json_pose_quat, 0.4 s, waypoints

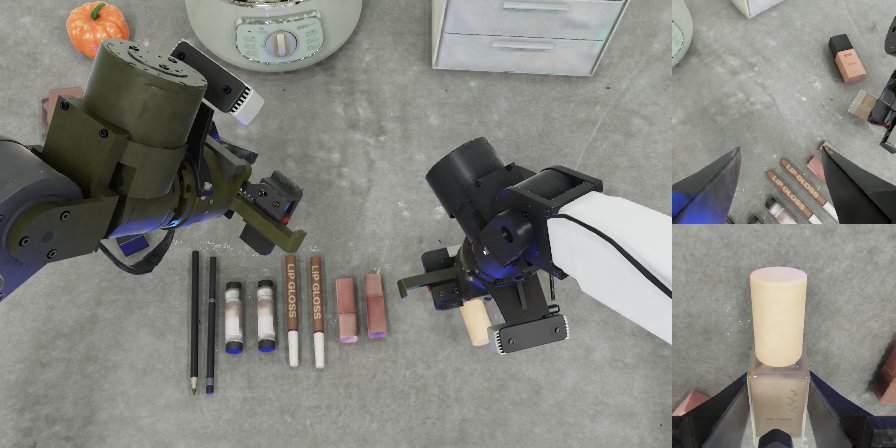R 304 -152 46, 19 3 -98, -22 98 -1, 31. L 321 43 237, 51 -47 -72, -67 -74 0, 50. Camera 21 -10 703, 48 0 -88, -1 -100 0
{"right": {"position": [0.304, -0.152, 0.046], "rotation": [0.095, -0.109, 0.989, 0.006], "gripper": 0.031}, "left": {"position": [0.321, 0.043, 0.237], "rotation": [0.136, 0.866, -0.332, 0.349], "gripper": 0.050}}

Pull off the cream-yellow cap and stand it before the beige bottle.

{"right": {"position": [0.315, -0.111, 0.074], "rotation": [0.005, 0.044, 0.992, 0.120], "gripper": 0.000}, "left": {"gripper": 0.051}}
